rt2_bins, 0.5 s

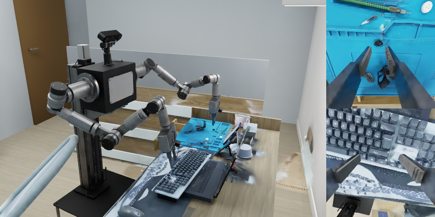R 598 -171 103, 20 6 -98, 27 -96 -1, 67. L 558 475 61, 1 0 -100, 15 -99 0, 24. Base. Camera 1153 -1228 809, -47 81 -34, 87 50 0

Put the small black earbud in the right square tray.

0 128 128 128 128 128 128 70 125 128 120 128 129 128 155 128 128 128
